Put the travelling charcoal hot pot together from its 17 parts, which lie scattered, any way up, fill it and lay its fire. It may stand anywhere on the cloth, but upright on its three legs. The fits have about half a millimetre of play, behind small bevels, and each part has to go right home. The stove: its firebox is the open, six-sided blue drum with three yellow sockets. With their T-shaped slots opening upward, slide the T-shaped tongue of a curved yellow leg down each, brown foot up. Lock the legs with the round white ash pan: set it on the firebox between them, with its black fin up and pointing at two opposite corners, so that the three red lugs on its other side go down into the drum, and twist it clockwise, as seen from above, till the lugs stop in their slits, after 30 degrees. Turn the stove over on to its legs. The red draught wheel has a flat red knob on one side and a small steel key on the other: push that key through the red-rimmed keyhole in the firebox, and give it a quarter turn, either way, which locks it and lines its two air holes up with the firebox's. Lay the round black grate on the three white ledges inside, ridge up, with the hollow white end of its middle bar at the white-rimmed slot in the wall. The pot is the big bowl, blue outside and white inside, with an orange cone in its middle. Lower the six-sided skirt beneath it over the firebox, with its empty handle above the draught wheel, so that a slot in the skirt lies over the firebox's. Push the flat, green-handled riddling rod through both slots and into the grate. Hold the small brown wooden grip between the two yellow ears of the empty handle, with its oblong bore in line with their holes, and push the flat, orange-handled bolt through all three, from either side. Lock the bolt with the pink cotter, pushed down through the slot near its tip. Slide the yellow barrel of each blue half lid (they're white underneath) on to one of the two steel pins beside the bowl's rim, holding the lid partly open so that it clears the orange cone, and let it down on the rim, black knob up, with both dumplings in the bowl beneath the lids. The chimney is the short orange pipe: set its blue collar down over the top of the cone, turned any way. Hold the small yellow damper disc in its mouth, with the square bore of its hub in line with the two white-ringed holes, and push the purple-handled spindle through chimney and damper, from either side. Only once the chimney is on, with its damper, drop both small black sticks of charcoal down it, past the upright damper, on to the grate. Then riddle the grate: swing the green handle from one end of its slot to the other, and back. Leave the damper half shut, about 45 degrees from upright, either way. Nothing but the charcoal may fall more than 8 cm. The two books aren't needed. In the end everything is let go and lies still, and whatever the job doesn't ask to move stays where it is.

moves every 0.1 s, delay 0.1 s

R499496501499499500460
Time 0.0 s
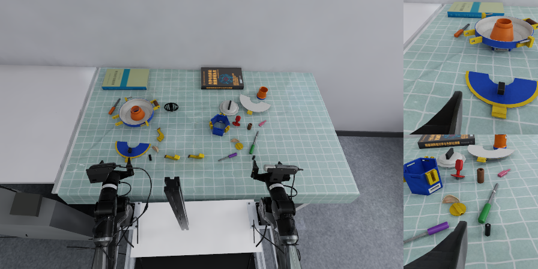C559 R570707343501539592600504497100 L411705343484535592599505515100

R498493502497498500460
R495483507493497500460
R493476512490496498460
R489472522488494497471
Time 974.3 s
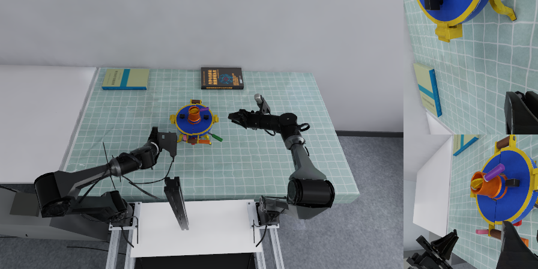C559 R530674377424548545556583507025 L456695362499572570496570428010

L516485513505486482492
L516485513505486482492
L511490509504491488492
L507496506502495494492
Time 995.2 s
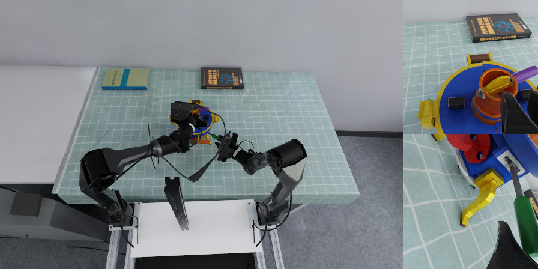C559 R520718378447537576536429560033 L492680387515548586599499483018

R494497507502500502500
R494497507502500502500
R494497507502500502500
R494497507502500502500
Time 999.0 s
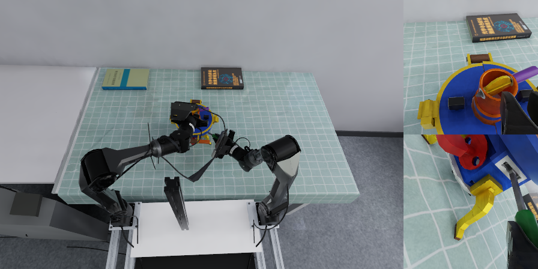C559 R518719382446534577537428558016 L492680387515548586599499483018

R503499510499490501490
R503499510499490501490
R502499509500491501490
R502500508500491500490
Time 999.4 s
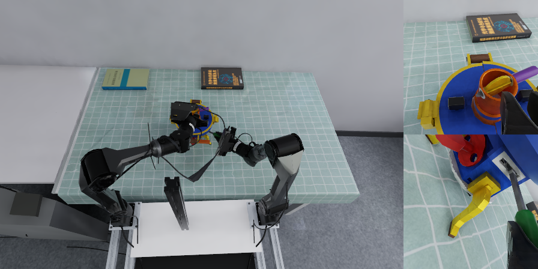C559 R519719385438535570531428562016 L492680387515548586599499483018

R502500508500491500490
R502500507500492500490
R501500506499494501490
R501500504499495501490
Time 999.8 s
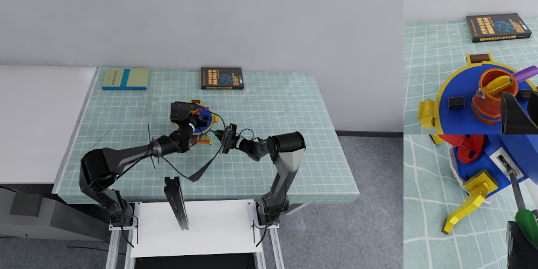C559 R520719387432534565525428564016 L492680387515548586599499483018

R500500502499497501490
hold
hold
hold
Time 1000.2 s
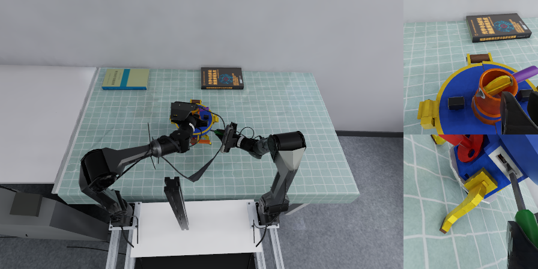C559 R520719388430535563523428565016 L492680387515548586599499483018

hold
hold
hold
hold
hold
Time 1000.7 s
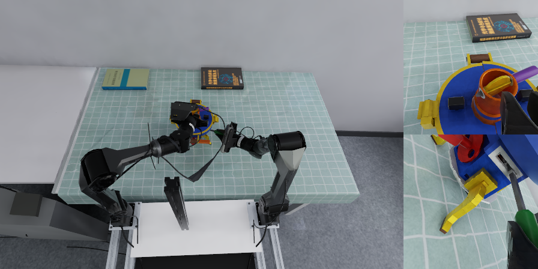C559 R520719388430535562523428566016 L492680387515548586599499483018

R499500498500501500490
R497500497500502500490
R496500493500506500490
R495499490500510500490
R494500487500513500490
R493500485500515500490
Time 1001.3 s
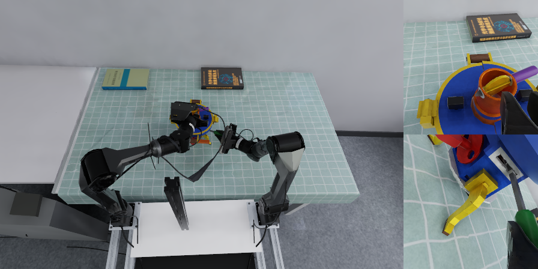C559 R519719386434534567528429564016 L492680387515548586599499483018

R494500485501515499490
R495500486501515499490
R495500486500514499490
R495500487500514499490
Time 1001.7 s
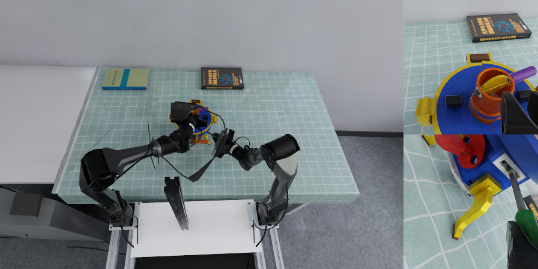C559 R517719382446534577539429558016 L492680387515548586599499483018

R495500488500513499490
R496500489500512499490
R497500491500510499490
R498500492500508499490
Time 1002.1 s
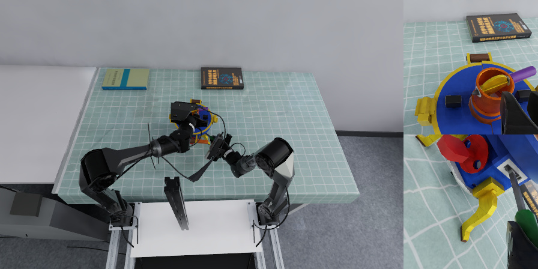C559 R514719379458534584547429552016 L492680387515548586599499484018

R498500492500508498490
R498500493500507498490
R498500494500506499490
R499501495500505499490
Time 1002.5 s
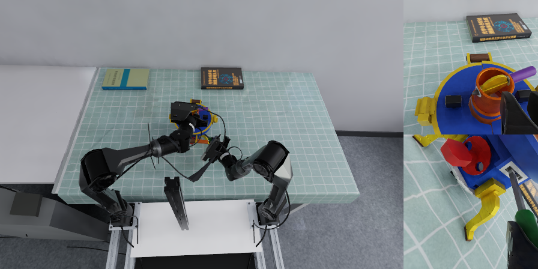C559 R513719377465534587551429548016 L492680387515548586599499484018

R500501496500503499490
R501500497
R501501498
R501501498
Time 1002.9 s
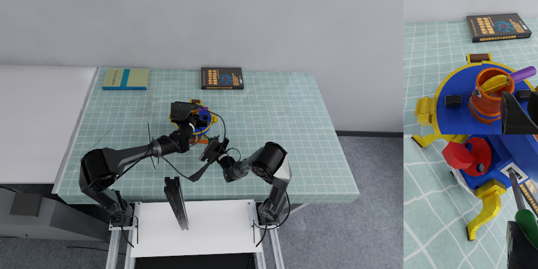C559 R513719376468534588552429547016 L492680387515548586599499484018

R501500498
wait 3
R501501498
R501501499
hold
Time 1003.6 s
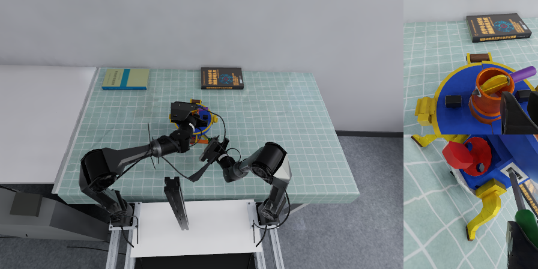C559 R513719376468534588552428546016 L492680387515548586599499484018

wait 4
R502501500
R504500502500498500490
R506500505500495500490
R507500507500492500490
R508500508500490500490
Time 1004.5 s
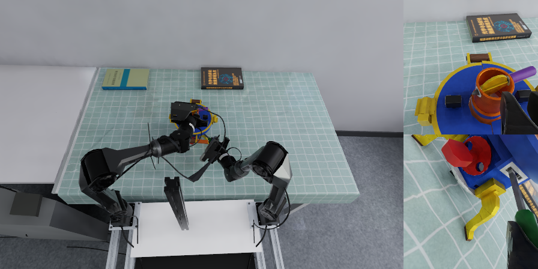C559 R513719377466534588550427548016 L492680387515548586599499484018

R509501509499488500490
R509501510499487501490
R509501510498487501490
R508501510498487501490
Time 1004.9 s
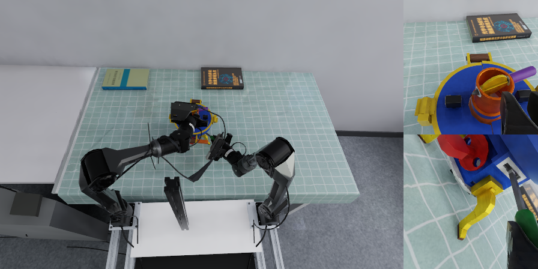C559 R516719380454533582542427553016 L492680387515548586599499484018

R507501511498487501490
R507500512499488500490
R505500511499489500490
R504500510499490500490
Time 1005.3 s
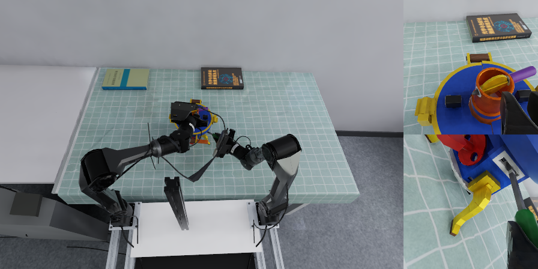C559 R518719383442534574534427559016 L492680387515548586599499484018

R504501509499491501490
R504501509498492501490
R504501508499493500490
R503501507499494500490
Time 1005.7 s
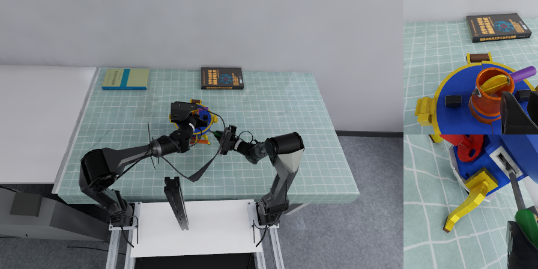C559 R519719386435534568528427563016 L492680387515548586599499484018

R503501506499495500490
R502501504498497500490
R502501503
R501501502
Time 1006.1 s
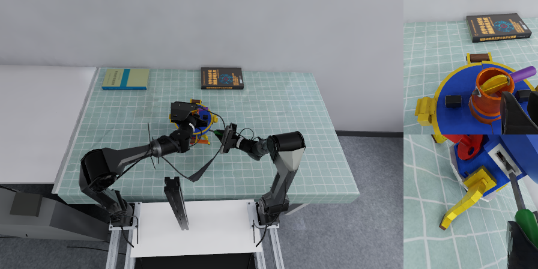C559 R520719387432534564525428564016 L492680387515548586599499484018

R501501501
R502501502
R502501502
R502501502
R501501502
R501501502
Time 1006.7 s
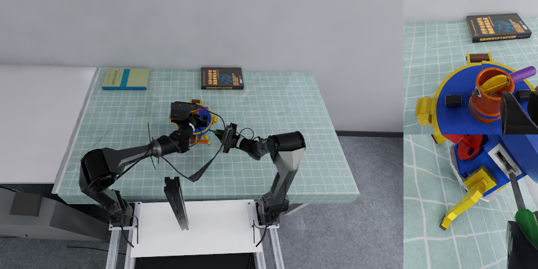C559 R520719387431534564525428565016 L492680387515548586599499484018

R501501502
R501501502
R501501501
R502501501
hold
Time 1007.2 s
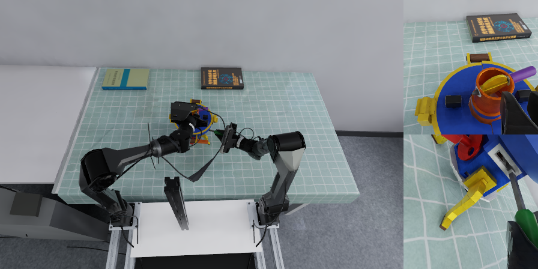C559 R520719388431534564525428565016 L492680387515548586599499484018

hold
R500501501
R499500500
R498500500
R497500499499501499490
R497499499
R496499499499502498490
R497499499
R498499499
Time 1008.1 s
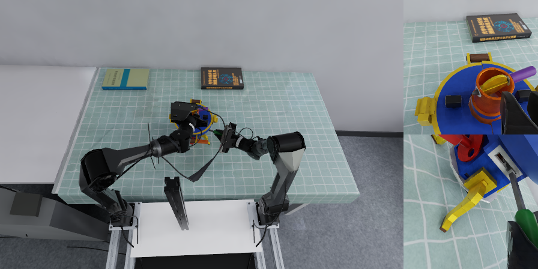C559 R519719388432535564525429565016 L492680387515548586599499484018

hold
hold
hold
hold
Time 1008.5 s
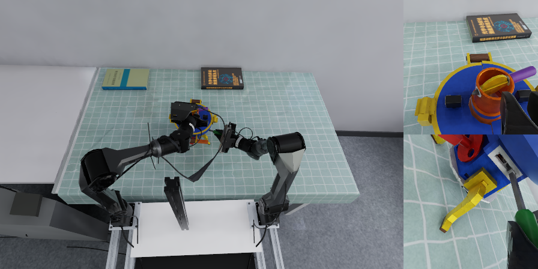C559 R519718388433536564525429565016 L492680387515548586599499484018

hold
hold
hold
hold
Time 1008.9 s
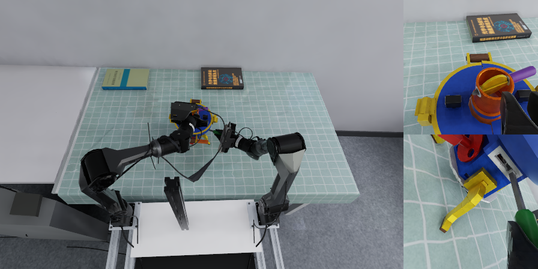C559 R519718388433536565524429565016 L492680387515548586599499484018

R499500499500500500514
R499500499500500500512
R499500499500500500509
hold
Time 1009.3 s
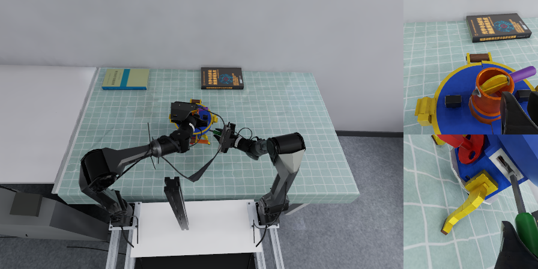C559 R518718387433536565525429566027 L492680387515548586599499484018

R502501500
R502501500
R502501500
R502501500
R505500499
R507499497
R511496492
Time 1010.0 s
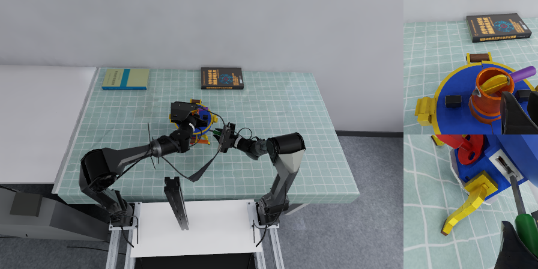C559 R518718387433536565525429566027 L492680387515548586599499484018

R514494488
R516493485
R516494484
R514494486
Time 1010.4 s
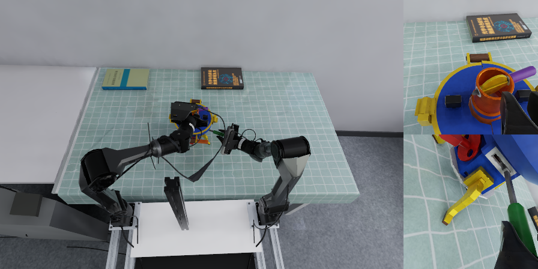C559 R522716384434537566525428565027 L492680387515548586599499484018

R511495488
R509495490
R507495491
R506495491
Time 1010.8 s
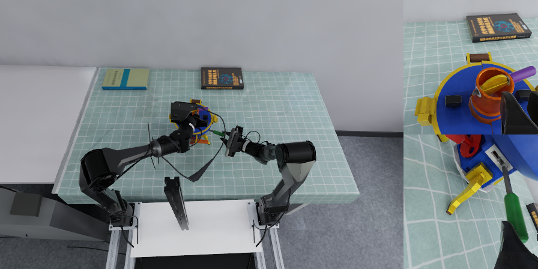C559 R526715381434537565525428565027 L492680387515548586599499484018

R505496492
R505496493
R505496493
R504497494
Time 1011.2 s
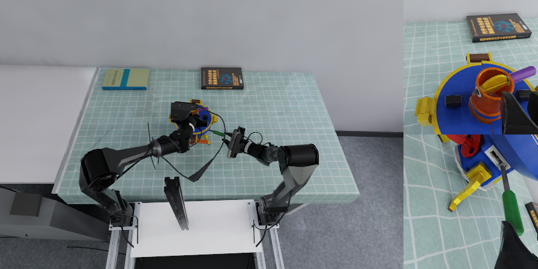C559 R528714379434537565525428565027 L492680387515548586599499484018

R502498496
R500498497
R500498497
R500498498
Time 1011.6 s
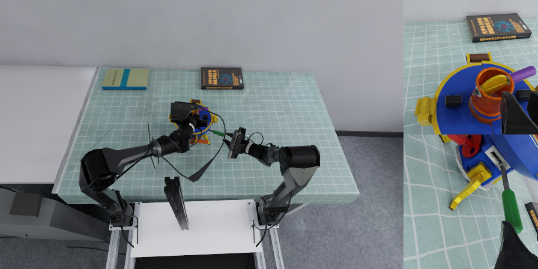C559 R528713378434537565524428565027 L492680387515548586599499484018

R500499498
R500499498
R500499498
R500499498
R500499498
R500499498
R500499498
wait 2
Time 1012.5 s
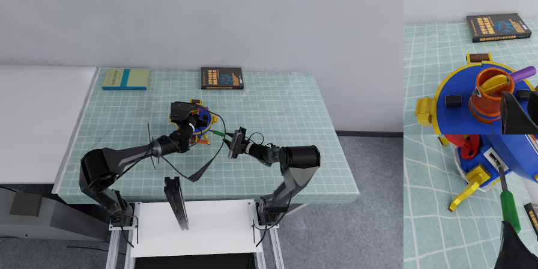C559 R528713378433536565525428565027 L492680387515548586599499484018

hold
hold
R503499500498502500505 L500500499499500499500
R505497500497504501505 L500500499498499497500
R512494501494509502500 L500500497495498492500
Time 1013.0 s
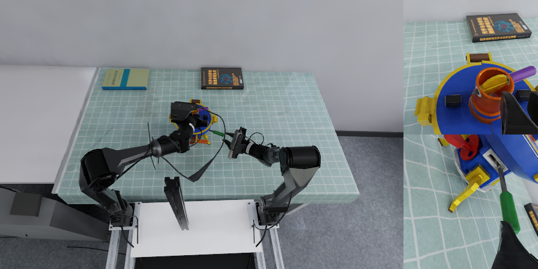C559 R528712378433536565526429565030 L492680386515549586599498484018

R519493502491513502500 L501499496493498488500
R525491502489518503500 L502497495491497483500
R528490502488520504500 L503496495490497481500
R530490501489521505500 L504495494490496479500
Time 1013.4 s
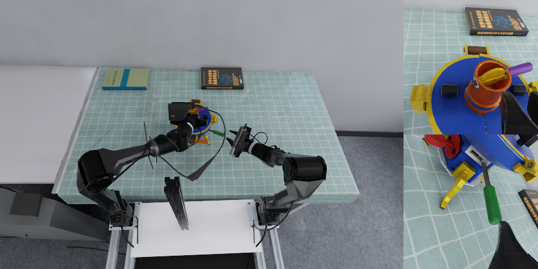C559 R534708378441538571538435566031 L492679384518553583598486488018

R532490501489523507500 L505494494490496478500
R531490502490523508500 L506492494490496478500
R531490504491523509500 L507490494490497478500
R529490509492523510500 L507490494491497479500
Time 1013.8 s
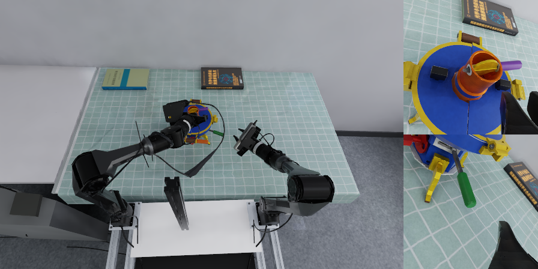C559 R542703378455541579557446561031 L493678382526558578593464496018

R526491512492522510500 L506489495492497480500
R524491516492522511500 L506491497494498485500
R522489519493522512500 L505492498496499488500
R519488519493521513500 L504494500499500493500
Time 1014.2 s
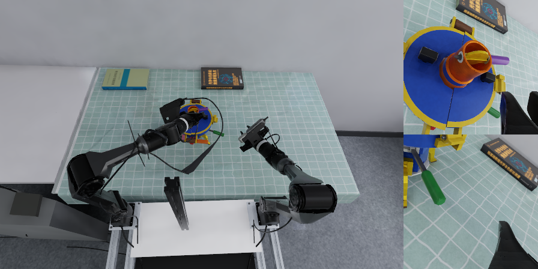C559 R551701381469544584576458549031 L494676380533559574585447504018

R517489517493520514500 L503495501500500495500
R515490514493519515500 L502497501
R514491512493518515500 L501498502
R512492511492518516500 L501498502
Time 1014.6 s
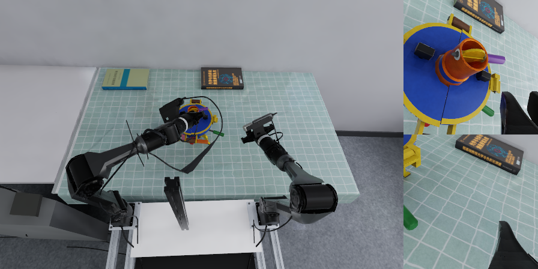C559 R556698386481546587591475533031 L495675380535559573583444505018

R510493510492517517500 L502498501
R507494508492517517500 L501498501
R505495506491516517500 L501498502
R502496504490515517500 L501498502
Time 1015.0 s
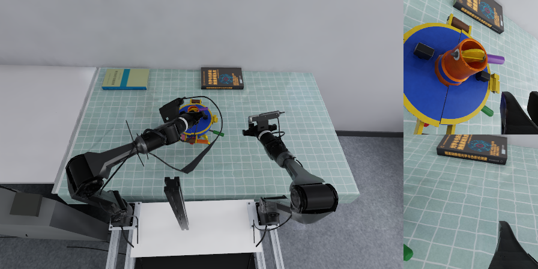C559 R559696388489550586599495516031 L495675380535558573583444505018

R500497503490514517500 L501499502
R497498501490513518500 L502499501
R495498501490512519500 L502499501
R492498500490512519500 L501499502
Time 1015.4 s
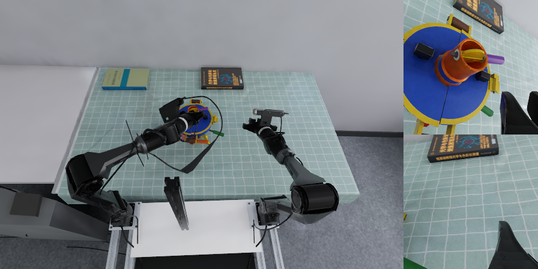C559 R560694389491556583599515500031 L495675380535558573583444505018

R490498499489511519500 L501499502
R488498497489510520500 L501499502
R486499496488509520500 L501499501
R482498495488508520500 L501499502
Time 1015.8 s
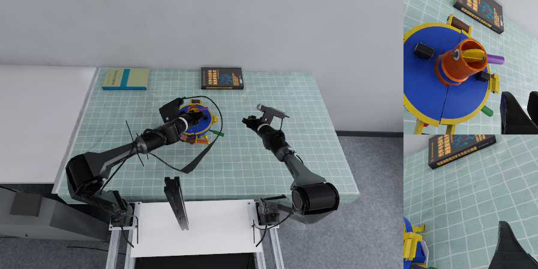C559 R558693389489561578592536484031 L495675380535558573583444505018

R480497495488507520500 L501499502
R477496494487507520500 L501499501
R475496492487506521500 L502499501
R473496491487505521500 L501499501
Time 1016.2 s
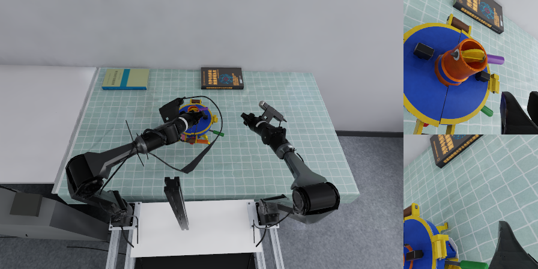C559 R552692387482566573580553471031 L495674380535558573583444505018

R472495491487504521500 L501499502
R469493494486503521500 L501499502
R466492497486502521500 L501499502
R464492502486502521500 L501499502
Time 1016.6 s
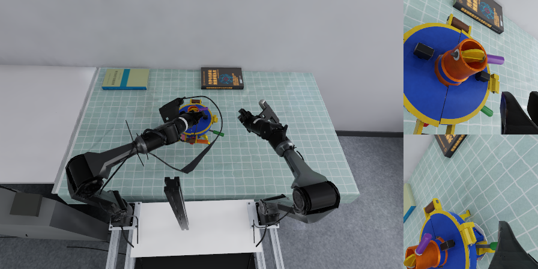C559 R544689385471569566563566459031 L495674380535558573583444505018

R462492505486502521500 L501499502
R460492508486502521500
R459491509486501521500
R459491509486500520500
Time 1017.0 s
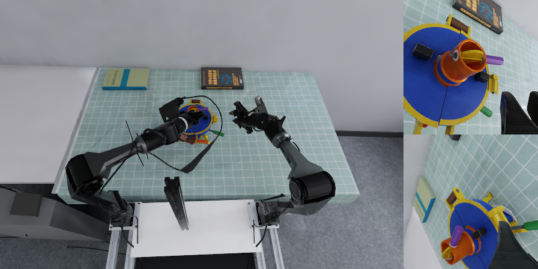C559 R533686388457569559544573447031 L495674380536558573582443505018

R463491507487499518500
R468493504489499515500
R473494502491498512500
R476495501492498510500
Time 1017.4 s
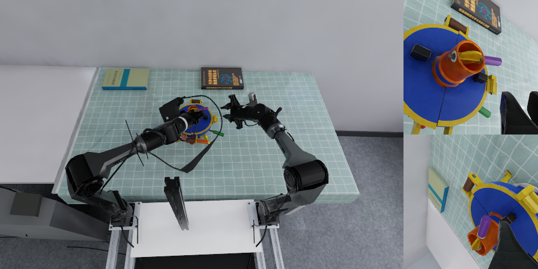C559 R524684392446566552529573438031 L495674380536557573582443504018

R479495500494498508500
R481496500495498507500
R483496499495497506500
R485497499496497505500
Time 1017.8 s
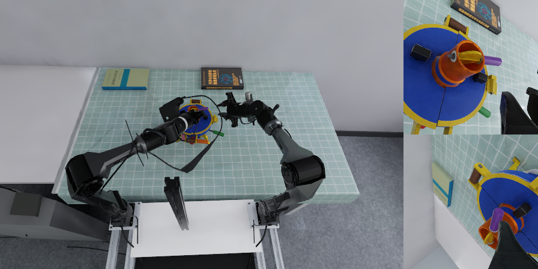C559 R519682393441564550522572434031 L495674380536557573582443504018

R486497498496497505500
R485497498496497505500
R485497498496497505500
R488498497496497503500
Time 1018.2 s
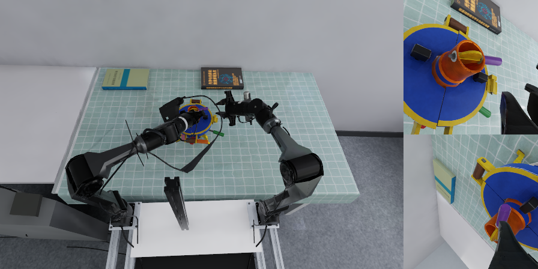C559 R517681394438562548518571432031 L495674380536557573582443504018

R490498496497497502500
R492499496498497501500
R493500496499496501500
R493500496499496501500
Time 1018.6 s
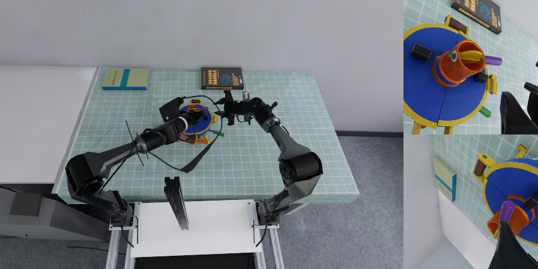C559 R516681394437562547516570430031 L495674380536557573582443504018

R493500496499496500500
R494501496499496500500
R494501497499497500500
R494500497499497500500
R494500497499497500500
R494501497499497500500
R494501497499496500500
R494500497499496500500
R494500497499496500500
R494500497499496500500
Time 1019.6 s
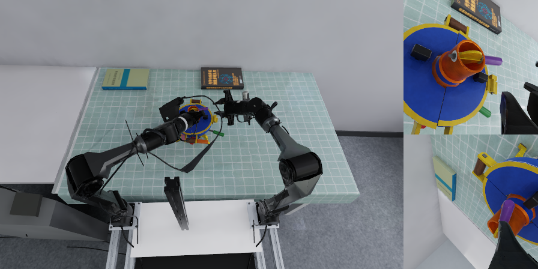C559 R515681394437562547516570430031 L495674380536557573582443504018

R494500497499497500500
R492502498500496500500
R490504499500496500500
R486508503500496500500
R482511506500497500500
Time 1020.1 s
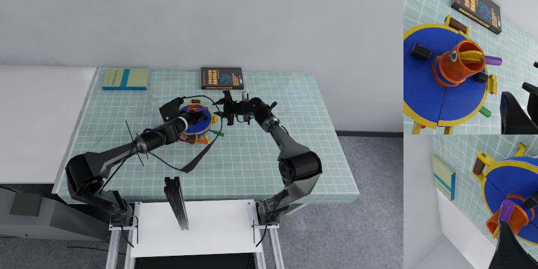C559 R515682394437562546517569430031 L495674380536557573582443504018

R480513509
R480511510
R484507508
R486505507501497501500
